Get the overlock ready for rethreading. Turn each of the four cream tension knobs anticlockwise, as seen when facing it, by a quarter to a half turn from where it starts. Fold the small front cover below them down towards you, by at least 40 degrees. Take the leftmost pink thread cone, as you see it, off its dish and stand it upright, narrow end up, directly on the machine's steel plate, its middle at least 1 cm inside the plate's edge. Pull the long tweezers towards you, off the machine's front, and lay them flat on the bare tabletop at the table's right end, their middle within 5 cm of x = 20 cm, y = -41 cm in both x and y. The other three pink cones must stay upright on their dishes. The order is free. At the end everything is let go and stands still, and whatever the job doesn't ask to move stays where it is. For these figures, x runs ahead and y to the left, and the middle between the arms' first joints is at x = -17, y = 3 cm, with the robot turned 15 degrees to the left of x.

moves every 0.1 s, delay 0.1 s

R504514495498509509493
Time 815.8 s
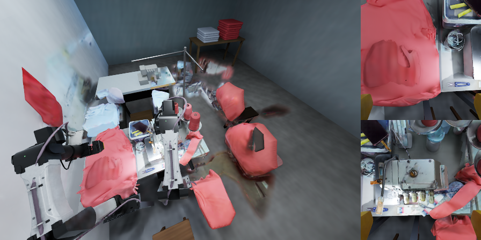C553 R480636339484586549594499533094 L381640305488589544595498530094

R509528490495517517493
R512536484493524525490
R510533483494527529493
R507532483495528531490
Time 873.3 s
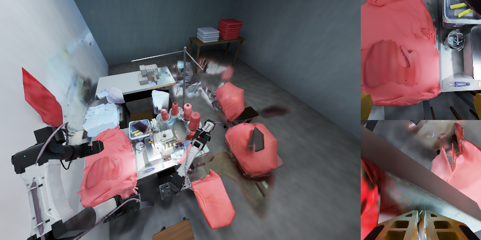C553 R556745362490596473587496451006 L381640305488589544595497531094

R502501500
hold
hold
R501501500499501499514
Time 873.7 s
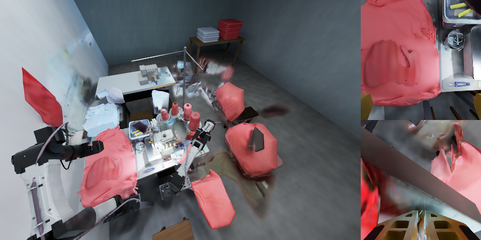C553 R556745362490596474587496451006 L381640305488589544595497531094

R501501500499501499514
R500501500500501500509
R498501499
R497501498
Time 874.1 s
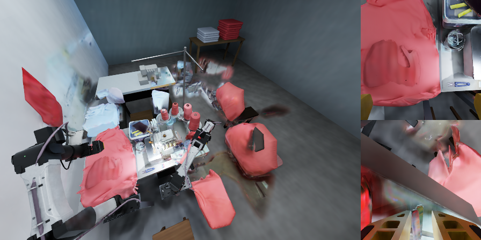C553 R557744363492596473587494452019 L381640305488589544595497531094

R497501498
R497486498
R497472498
R498454493
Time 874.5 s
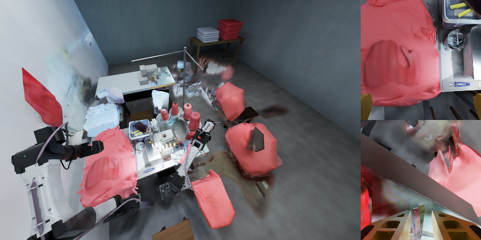C553 R557744362491596472588494452019 L381640305488589544595497531094

R500437492
R503419488504500497500
R507409485506500496500
R508431488506501497500
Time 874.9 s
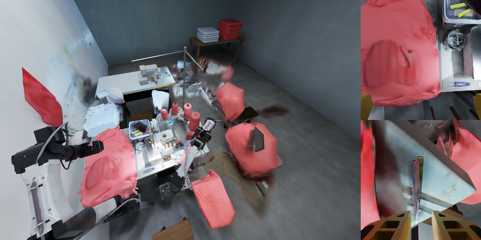C553 R554731357489594469588494452019 L381640305488589544595497531094

R508458493505500498500
R505481495
R501488496
R502487497
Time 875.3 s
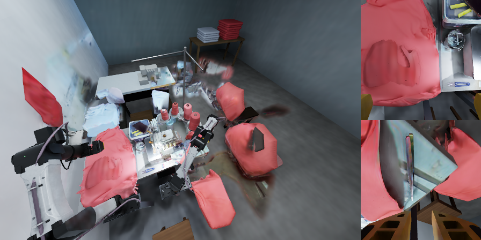C553 R556721356490596472587494451019 L381640305488589544595497531094

R502487498
R503487498
R504486500
R503488501
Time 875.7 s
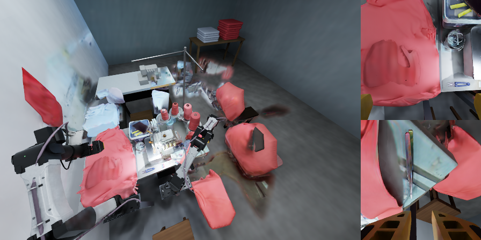C553 R556720355490595472588495452019 L381640305488589544595497531094

R502493501
R500498501
hold
R500502500
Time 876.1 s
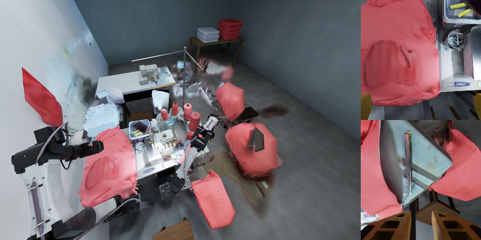C553 R556717355491596474587495452019 L381640305488589544595497531094

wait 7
L512509500501507504500
L524518501503514507500
L522517497501512506500
L524517495501514508500
L526521498503517510500
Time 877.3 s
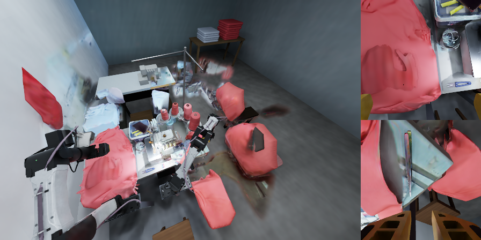C553 R556717355491596474587495452019 L386644306489587548598501521094

L521519496501514508500
L522519495501514509494
L525521498502516511494
L520519496500513509500
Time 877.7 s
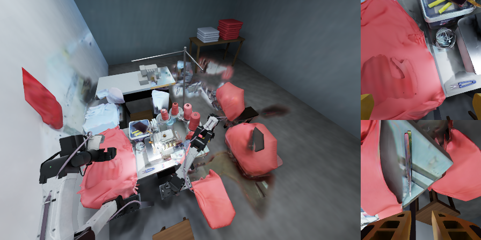C553 R556717355491596474587495452019 L395650306491584553600508505090

L520520496501514510500
L523522498502516512500
L519519496501513509500
L519520496501513510495
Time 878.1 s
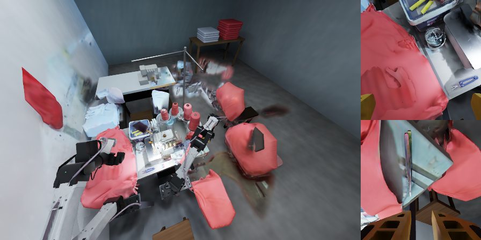C553 R556717355491596474587495452019 L404657306494582557598516488089

L523523499503515512495
L518520497501512510500
L517521496501512510500
L521522498503515512500
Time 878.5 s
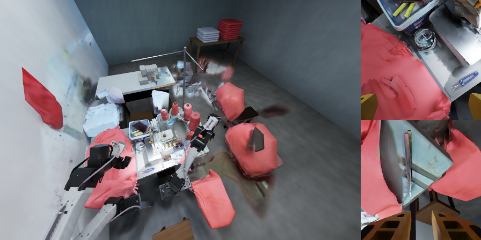C553 R556717355491596474587495452019 L412663306496579561593524474084

L517519497501512510500
L518521497501513511495
L521522499504515512495
L517520497502512510500
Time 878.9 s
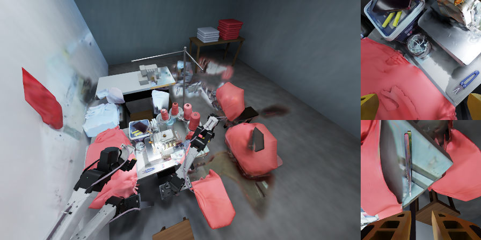C553 R556717355491596474587495452019 L420668306500577564586533460081

L516521496502512511500
L521522499504515512500
L516519498502512510500
L516522497502513512495
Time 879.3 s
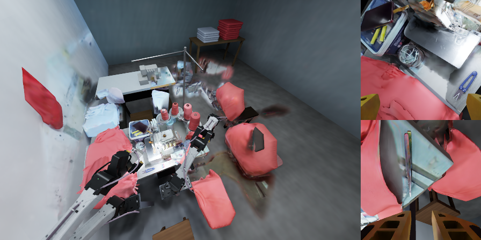C553 R556717355491596474587495452019 L428675306505575566575541448080

L522523499504515513495
L516522497501512511500
L516525497501512512500
L521525500503515513500
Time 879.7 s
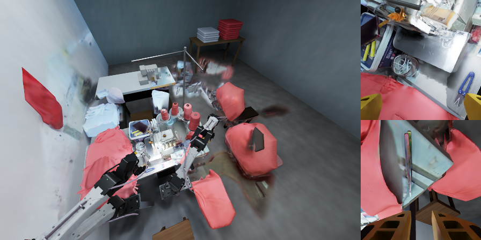C553 R556717355491596474587495452019 L436680306509573568563549440076

L516523498502512511500
L516526496501513513495
L521525498504516513495
L516522497502513512500
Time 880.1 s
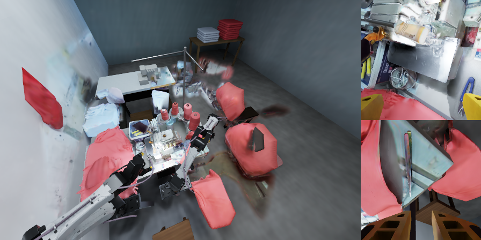C553 R556717355491596474587495452019 L444686306514571570550556434072

L515526496501513513500
L521526499504515513500
L516523498502513512500
L514527498502512514495
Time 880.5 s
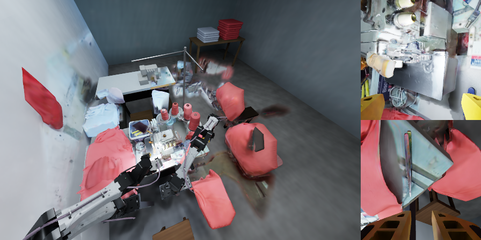C553 R556717355491596474587495452019 L453693307519569569534562429071

L519527504504512514495
L517528503503511514500
L514531504503509516500
L517529510505508515500
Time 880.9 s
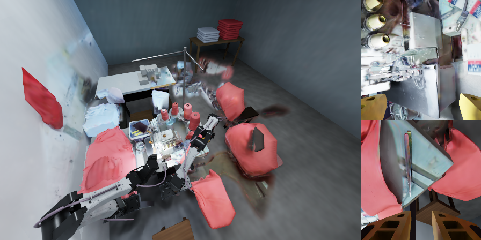C553 R556717355491596474587495452019 L460700309521569569519567428067

L518530511505508516500
L520527516507508516500
L525521522509507514500
L526520523509506514500
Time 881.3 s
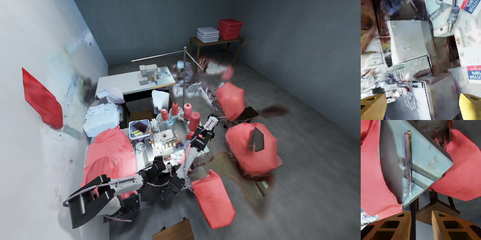C553 R556717355491596474587495452019 L466712312517569570503571429067

L517513515507504511500
L512508517508501509500
L510505520509499506500
L510506522509498505500
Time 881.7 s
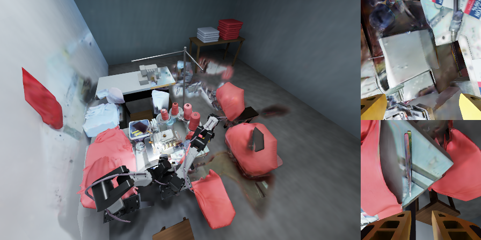C553 R556717355491596474587495452019 L472718317514566574494575434067

L506506516507498505500
L503503515506496504500
L501501515506495503500
L501499515507495501500
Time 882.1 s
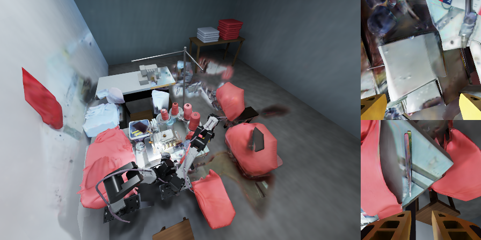C553 R556717355491596474587495452019 L474721321510563577492578438067

L500499514506495501500
L499500513506495502500
L500500513506495501500
L499500513505495501500
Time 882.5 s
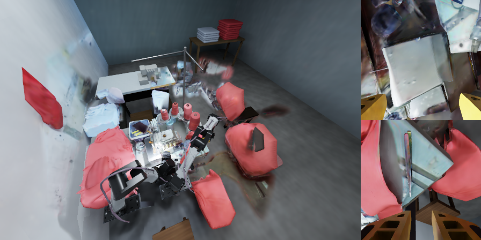C553 R556717355491596474587495452019 L474721324508559581495581442067

L499500510504496501500
L498499508503497501500
L498498507503498501500
L498498506502498501500
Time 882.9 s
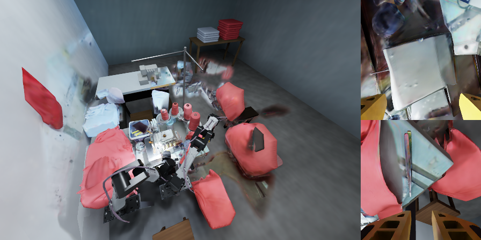C553 R556717355491596474587495452019 L475722326506557582495582443067

L498499506502498502500
L497499506502498502500
L498499505
L498499503
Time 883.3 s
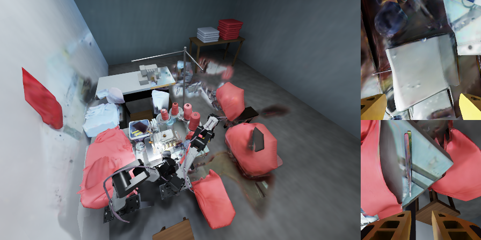C553 R556717355491596474587495452019 L474722327505556583496583444067

hold
hold
hold
L498503507
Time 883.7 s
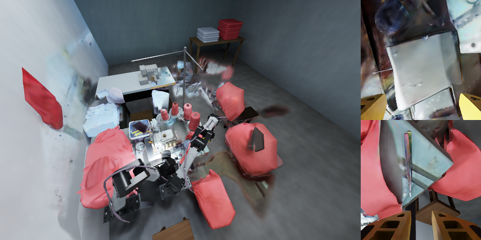C553 R556717355491596474587495452019 L474722327504555583495583445067

L495507515502500499500
L493509518
L494510516500502501500
L499509511499503501500
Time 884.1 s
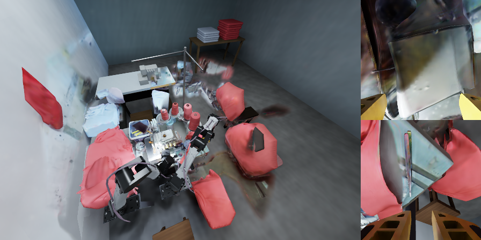C553 R556717355491596474587495452019 L471723332502552585498585448067

L502509508500504500500
L502512505
L500514503
L499510497496500500500
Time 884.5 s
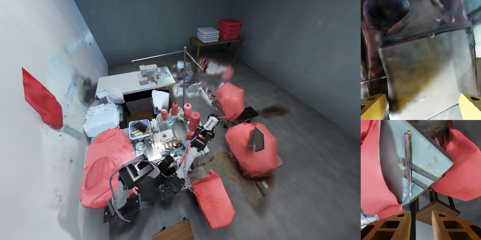C553 R556717355491596474587495452019 L472725334504551586496586449066

L500509491493500500500
L502507486491501500500
L504507481490501499500
L505507475489503499500
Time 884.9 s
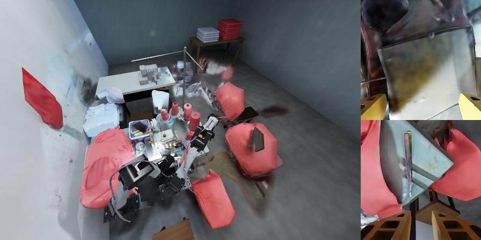C553 R556717355491596474587495452019 L472725334502553585495585448066

L504507472488504498500
L505508469488506498500
L506509467488508498500
L505511464487510499500
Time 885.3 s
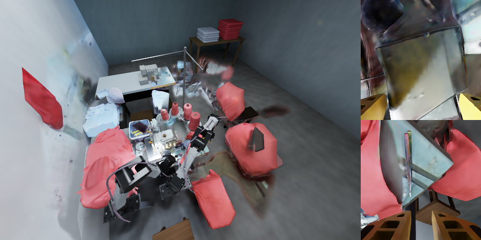C553 R556717355491596474587495452019 L473725331502558582495581442066

L504513463486511499500
L503515462485513500500
L503517462485514500500
L502518461485514501500
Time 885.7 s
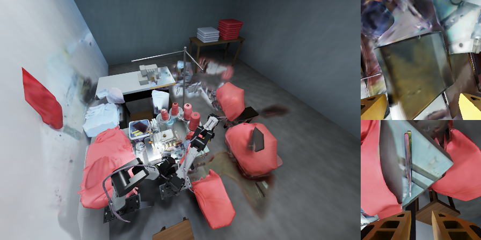C553 R556717355491596474587495452019 L474724326507563578492578438066

L502520460485515502500
L501521460485515502500
L500522462486514503500
L499523464486512503500
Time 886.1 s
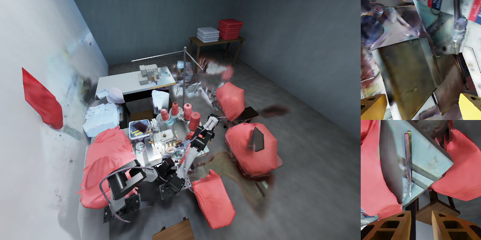C553 R556717355491596474587495452019 L475725321513567573486575435066

L498522468487510503500
L498522468487510502500
L497523468487510502500
L497524466487511502500
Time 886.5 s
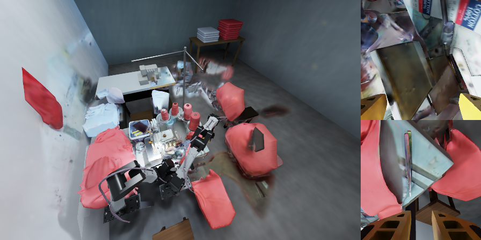C553 R556717355491596474587495452019 L476726319515568571483573434066

L496525466487511503500
L495524469487509503500
L494522473489507503500
L494519477490506503500
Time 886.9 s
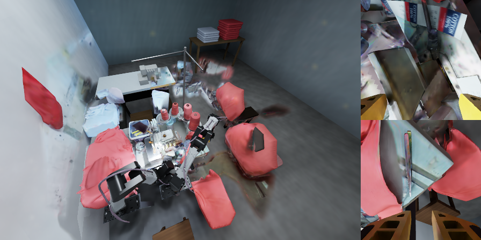C553 R556717355491596474587495452019 L477728315519571567479570432066

L493517479491505503500
L492517481492504503500
L492515482493503503500
L492513485494502502500
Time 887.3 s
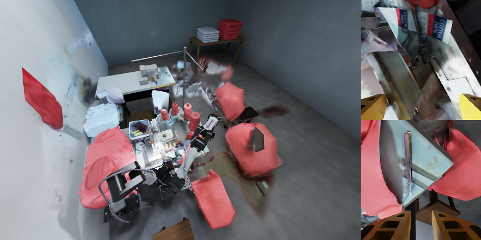C553 R556717355491596474587495452019 L477730312521575563476567429066

L494507492497501501500
L498503496
L498503495
L498503496
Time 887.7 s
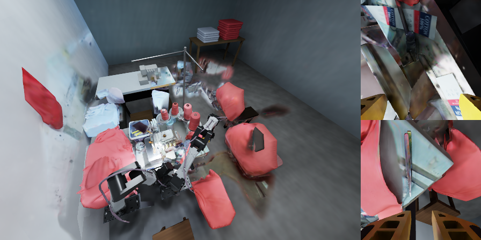C553 R556717355491596474587495452019 L475731311520576562475565428066

L498503496
L498503496
L498503497
L498503497
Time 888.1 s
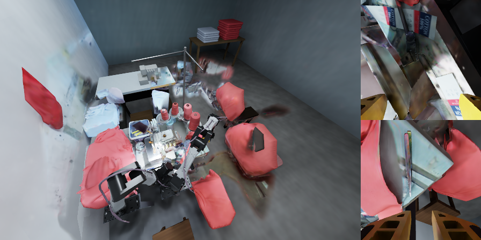C553 R556717355491596474587495452019 L475731311520576562475565428066

L499502497
L500502497
L500502498
L499502498
L500501498
L500501498
L500501498
L500501498
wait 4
L497482496
L493464493
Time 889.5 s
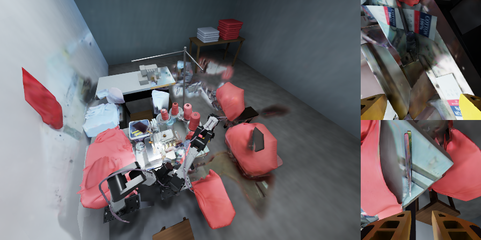C553 R556717355491596474587495452019 L475731310520577561475564428066

L489451496500495493506
L491443508505489486506
L493436518508483480511
L487437521508478479508
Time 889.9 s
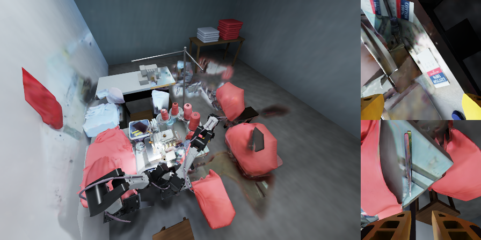C553 R556717355491596474587495452019 L467724302519583553476556421074

L483439520507476478511
L482440519507475478507
L480440520508476478510
L479440520508476478508
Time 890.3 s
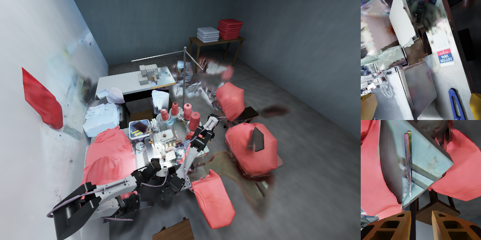C553 R556717355491596474587495452019 L458711302520581555503555417088

L476441521509477477505
L475442522509478477500
L472443522509479477500
L471444521509480477500
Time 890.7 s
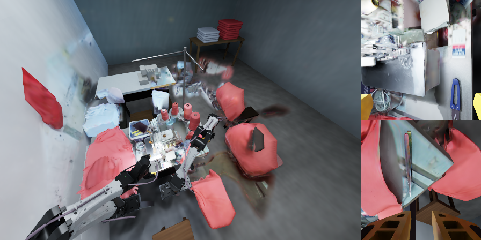C553 R556717355491596474587495452019 L449699304523577559532551420093

L471443524510482476500
L471442525511483476500
L475443533511484477500
L479441540511485477500
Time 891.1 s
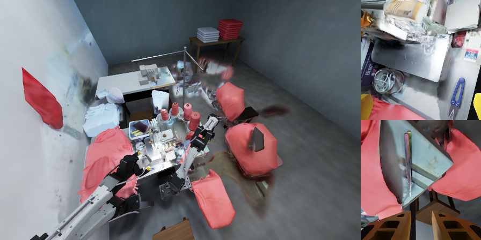C553 R556717355491596474587495452019 L437691307527572564559540430093

L484442549512487478500
L487443555512488479500
L491450550511491484500
L491452551511491485500
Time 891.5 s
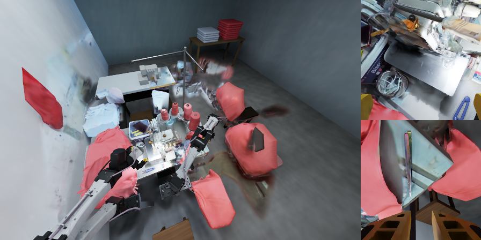C553 R556717355491596474587495452019 L432684317533566567576524439093

L490451554512490485500
L488452554512489486500
L491455556511489488500
L494457558511490489500
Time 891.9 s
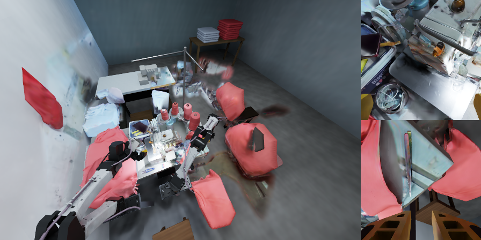C553 R556717355491596474587495452019 L430681329538561570583511445093

L494459556511490491500
L498462556511491493500
L502464557512491495500
L505465558512492497500
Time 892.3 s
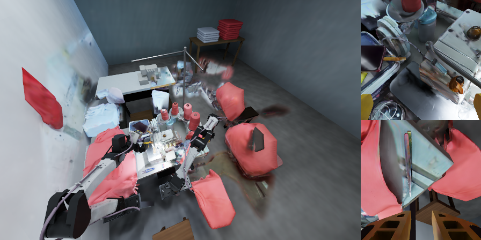C553 R556717355491596474587495452019 L431680342541556572587501450093

L509467557511493499500
L511468558512493500500
L512469560513492501500
L506469549513492502500
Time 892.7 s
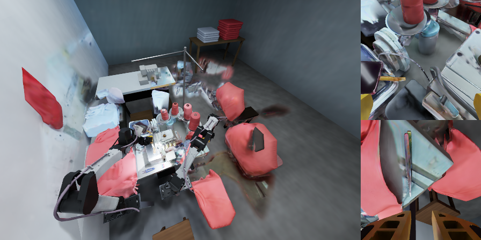C553 R556717355491596474587495452019 L437681354543555572587496451093

L507469549513492502500
L508468553513492502500
L513468560514493502500
L508468549513493502500
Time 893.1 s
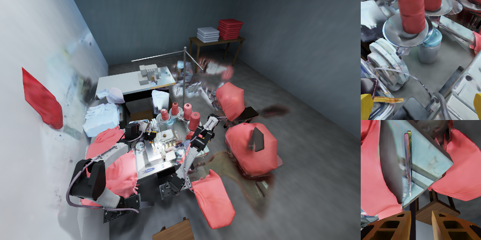C553 R556717355491596474587495452019 L442683364543554573588495452093

L508468549513492502500
L510467553514492502500
L513468557514492502500
L509469548513493502500
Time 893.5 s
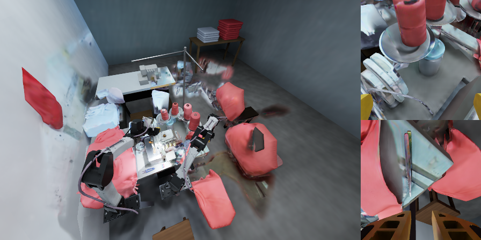C553 R556717355491596474587495452019 L448684375543553573588495453093

L506468544513493501500
L504466542513492501500
L505467540512493501500
L505468536512493502500
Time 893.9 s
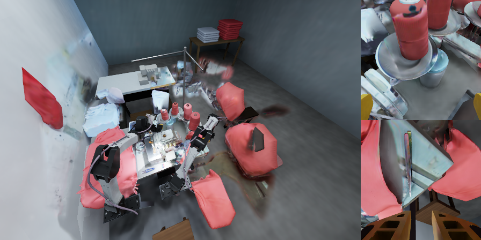C553 R556717355491596474587495452019 L451686383543551575588495453093

L503468533512493502500
L501468531512493502500
L500467529511493502500
L500467528511493502500
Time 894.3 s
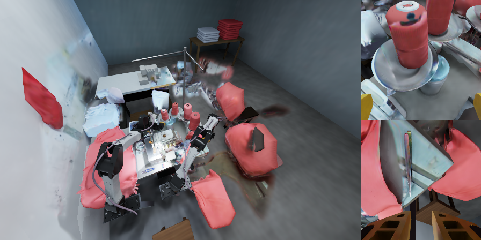C553 R556717355491596474587495452019 L454686387543551575588494453093

L501466528512493502500
L501467529512493502500
L500467526512494502500
L498467523511494502500
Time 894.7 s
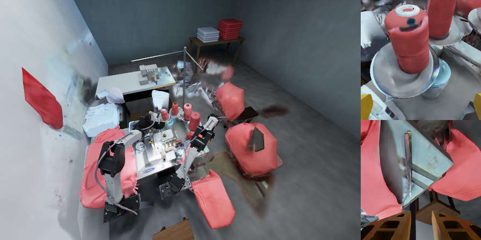C553 R556717355491596474587495452019 L455687390543550575588494454093

L497466521511494502500
L497465521512494502500
L496465521512493502500
L496466521512493502500
